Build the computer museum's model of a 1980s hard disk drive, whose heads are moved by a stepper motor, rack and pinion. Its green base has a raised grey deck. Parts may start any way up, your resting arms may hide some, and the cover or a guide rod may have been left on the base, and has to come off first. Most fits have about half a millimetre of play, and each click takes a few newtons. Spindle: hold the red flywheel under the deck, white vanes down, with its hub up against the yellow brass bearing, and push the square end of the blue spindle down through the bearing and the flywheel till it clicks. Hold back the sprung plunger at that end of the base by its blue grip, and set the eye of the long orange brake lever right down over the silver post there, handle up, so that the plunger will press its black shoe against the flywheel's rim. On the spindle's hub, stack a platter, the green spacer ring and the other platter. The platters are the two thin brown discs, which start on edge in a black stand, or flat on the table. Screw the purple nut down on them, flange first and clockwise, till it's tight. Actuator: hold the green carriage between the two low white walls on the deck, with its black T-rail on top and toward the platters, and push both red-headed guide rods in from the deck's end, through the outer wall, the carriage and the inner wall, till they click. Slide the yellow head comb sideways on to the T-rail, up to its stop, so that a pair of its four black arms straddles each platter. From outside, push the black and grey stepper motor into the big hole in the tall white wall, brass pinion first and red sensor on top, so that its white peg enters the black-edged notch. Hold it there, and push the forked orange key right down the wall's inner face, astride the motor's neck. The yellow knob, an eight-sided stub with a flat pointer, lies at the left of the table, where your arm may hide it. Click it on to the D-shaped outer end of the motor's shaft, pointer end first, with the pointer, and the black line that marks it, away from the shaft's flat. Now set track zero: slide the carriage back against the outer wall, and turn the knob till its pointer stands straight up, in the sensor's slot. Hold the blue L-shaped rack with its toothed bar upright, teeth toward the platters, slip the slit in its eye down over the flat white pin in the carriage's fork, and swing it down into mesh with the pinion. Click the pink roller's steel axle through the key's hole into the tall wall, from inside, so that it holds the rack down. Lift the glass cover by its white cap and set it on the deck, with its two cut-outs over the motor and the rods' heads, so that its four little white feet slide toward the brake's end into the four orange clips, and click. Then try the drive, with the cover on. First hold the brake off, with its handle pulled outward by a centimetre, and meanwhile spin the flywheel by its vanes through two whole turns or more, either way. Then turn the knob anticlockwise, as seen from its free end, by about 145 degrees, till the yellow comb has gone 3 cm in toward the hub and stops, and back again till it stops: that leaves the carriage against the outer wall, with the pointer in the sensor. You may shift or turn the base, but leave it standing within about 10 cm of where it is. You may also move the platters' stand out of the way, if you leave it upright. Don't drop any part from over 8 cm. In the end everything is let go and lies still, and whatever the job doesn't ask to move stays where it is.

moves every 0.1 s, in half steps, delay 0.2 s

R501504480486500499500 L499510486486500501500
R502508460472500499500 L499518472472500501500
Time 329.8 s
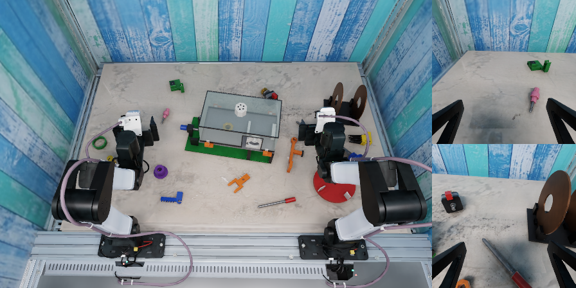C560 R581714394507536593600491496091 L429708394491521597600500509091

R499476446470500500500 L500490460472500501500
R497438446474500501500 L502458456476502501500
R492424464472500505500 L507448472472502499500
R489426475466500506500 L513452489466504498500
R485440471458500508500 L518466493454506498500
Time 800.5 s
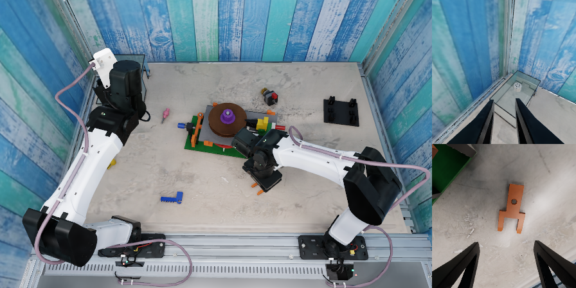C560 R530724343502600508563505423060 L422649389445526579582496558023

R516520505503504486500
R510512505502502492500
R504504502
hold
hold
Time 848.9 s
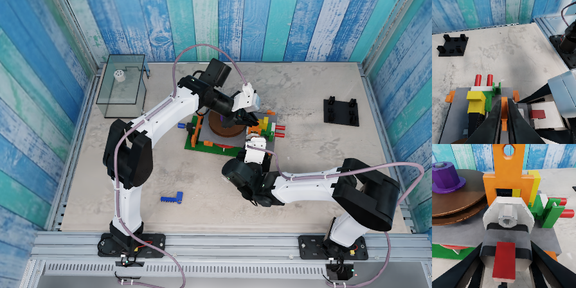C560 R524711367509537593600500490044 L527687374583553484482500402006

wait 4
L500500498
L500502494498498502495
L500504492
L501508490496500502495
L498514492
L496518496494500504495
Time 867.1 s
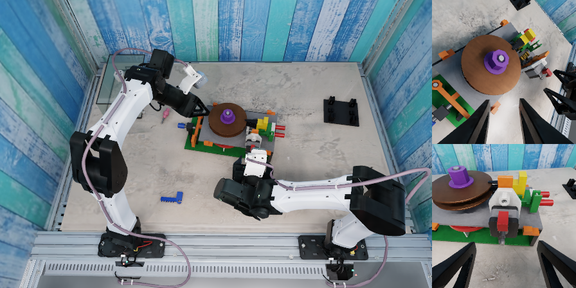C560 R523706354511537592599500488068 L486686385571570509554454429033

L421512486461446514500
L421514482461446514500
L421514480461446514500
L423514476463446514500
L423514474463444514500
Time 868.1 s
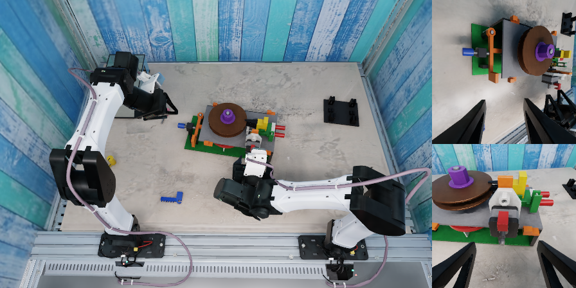C560 R523706354511537592599500488068 L460686382555581520583445493040

L426544490465442512500
L426544490465442510500
L426546490465442510500
L425548488465442510500
L427552488465442510500
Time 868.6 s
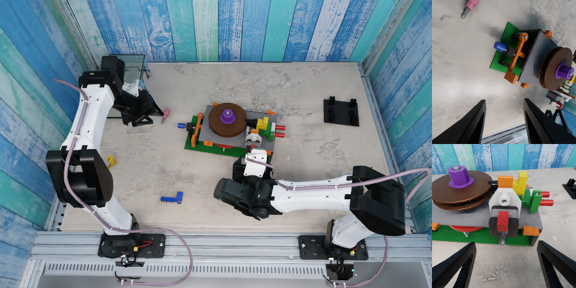C560 R523706354511537592599500488068 L448691382547586522581449528040

L427554486465442510500
L427556484465442510500
L425556484465442510500
L425558484465442510500
L427558482465442510500
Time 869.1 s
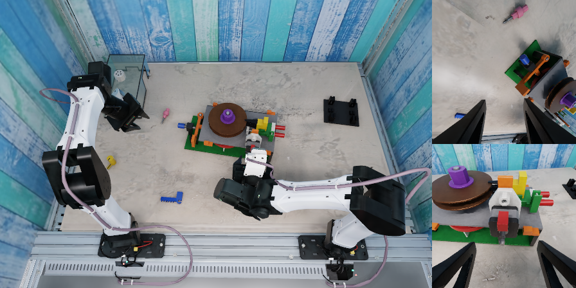C560 R523706354511537592599500488068 L436696381538590522567456560040

L427562478463442510500
L427562476463440510500
L427562474465440510500
L427562470465440510500
L427560470465440510500
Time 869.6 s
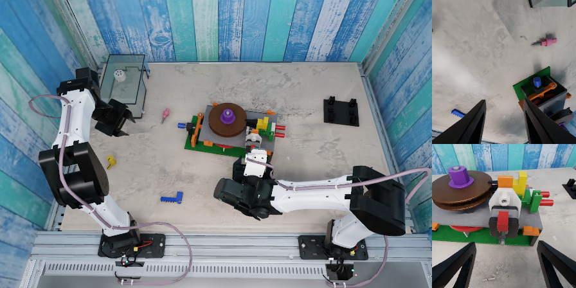C560 R523706354511537592599500488068 L424701379530593520544468584040

L428558468467440510500
L428558466467440512500
L430558462467440512500
L430556462467440512500
L434558461469442510500
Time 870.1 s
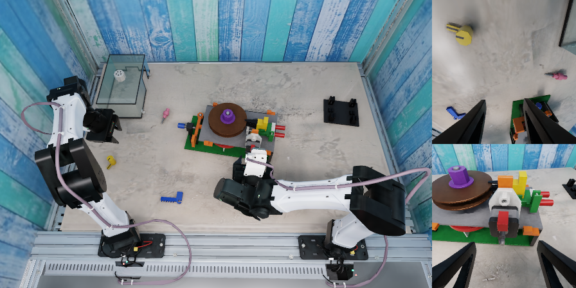C560 R523706354511537592599500488068 L414707374523596516513481597040

L440558461469448510500
L450554465473456511500
L463554474477468511500
L473554479482478509500
L479554483484484507500
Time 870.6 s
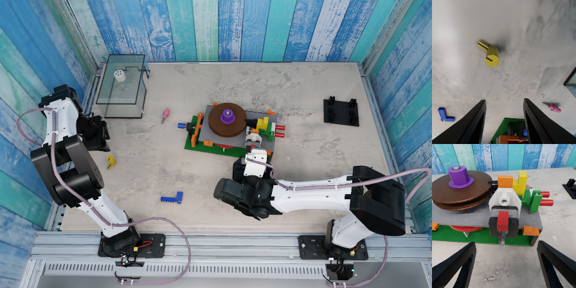C560 R523706354511537592599500488068 L405712370518598511485492599040

L479552485486488507500
L479550485486488507500
L481548483486490509500
L481546483486490509500
L481544483486490507500
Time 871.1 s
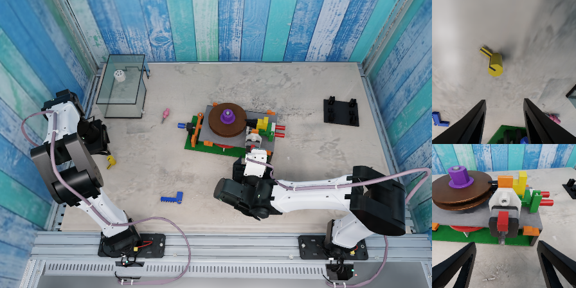C560 R523706354511537592599500488068 L404717369517598509480494598040

L483538483486492507500
L483534483486492507500
L485530483486492507500
L485530481486492507500
L485530481486494507500
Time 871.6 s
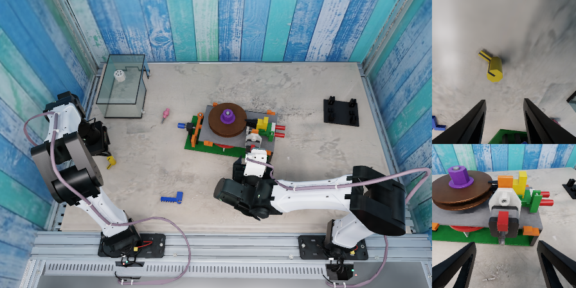C560 R523706354511537592599500488068 L404719370516598510478494597040

L485530481486494507500
L487524483488494505500
L491514490492496504500
L492504494
L496502498
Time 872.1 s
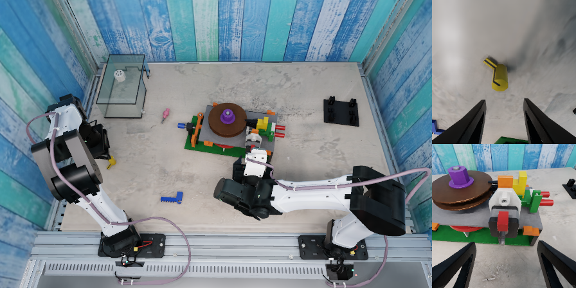C560 R523706354511537592599500488068 L402722368514599505476499597040

hold
hold
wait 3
L500516506504498500500
L497530510506498500500
L497540512508496500500
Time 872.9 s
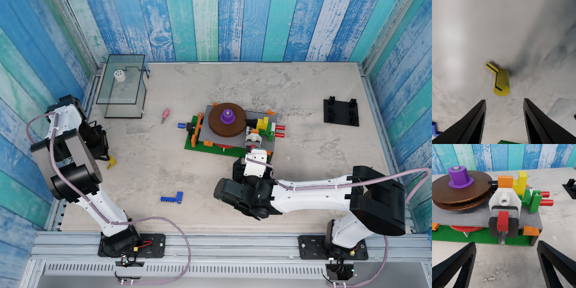C560 R523706354511537592599500488068 L401723367513599504475499597040

L497528512508498500500
L499522512506498500500
L501516510
L504518504
L506520500
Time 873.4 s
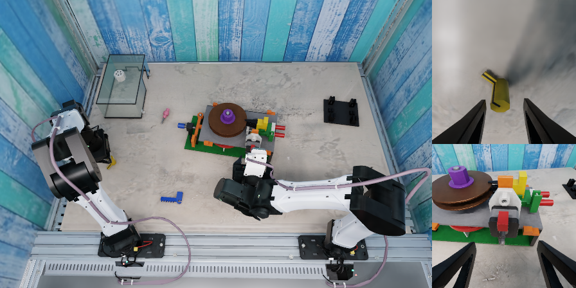C560 R523706354511537592599500488068 L401729368512599505474498597040

L506516502500500498500
L506514500
L508512498498500496500
L510510497
L508506498
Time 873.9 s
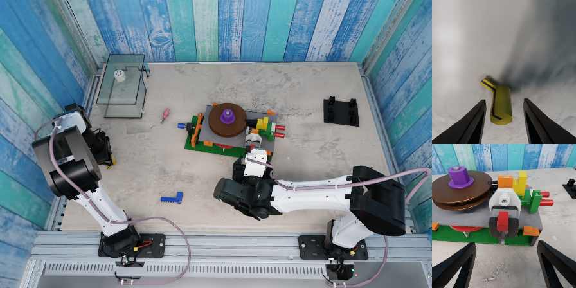C560 R523706354511537592599500488068 L401732367512599505474499596040

L508504498
L506502500
L506502500
L506500502
L506500502
L506500502
L506500500
L504500500
L504500500
L504498502
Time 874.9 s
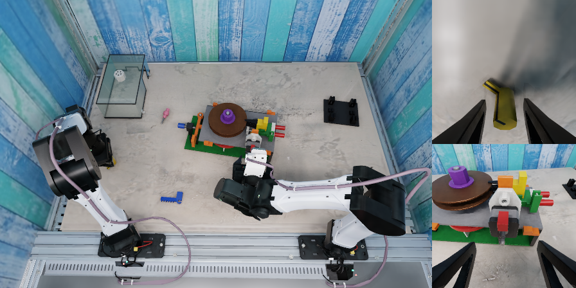C560 R523706354511537592599500488068 L402733366513599504473500596040

L504498502
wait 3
R510476497 L502498502500502500478
R518450495 L500498502500502500477
R532426492 L500498500500500500469
R541416488 L500498500500500500479
R551420485498500494500 L500498500500500500480
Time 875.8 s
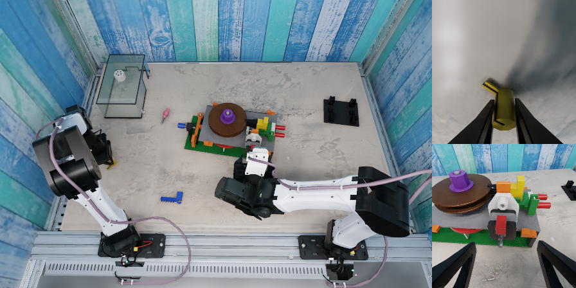C560 R524702354510537593599502488068 L402733366513599504473500596021

R541450488497500490500 L500498502500500500480
R547456486497500488500 L500490500
R553454485497500488500 L500480500
R563440481497500490500 L500472500
R549450486498500494500 L500472500
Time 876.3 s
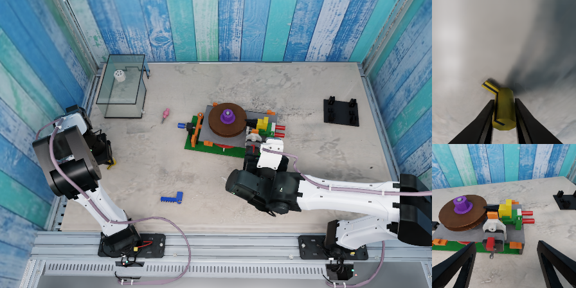C560 R531687352509536593599504488068 L402733366513599504473500596021

R563446489498504496500 L502446500500502502490
R581442492496508496500 L504422498
R576446510496516504500 L518402491504512508490
R563456529497522512500 L533392482507520516490
R542482538497524512500 L543398472507524518490
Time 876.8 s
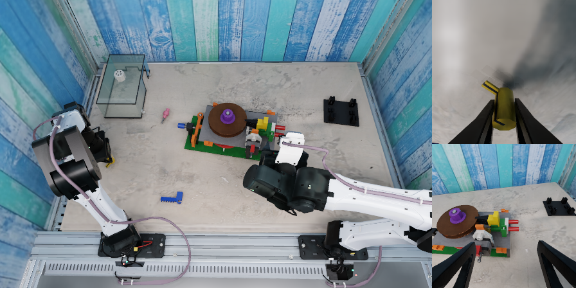C560 R541674350510536593599507487068 L402729367513599504473500596021

R530494546497524514500 L544406462507528524490
R525488553499526520500 L538418454505530528490
R515486551501522520500 L528434453503526526490
R515482557505522524500 L527440441505528528490
R521480561507524526500 L527444433504530532490
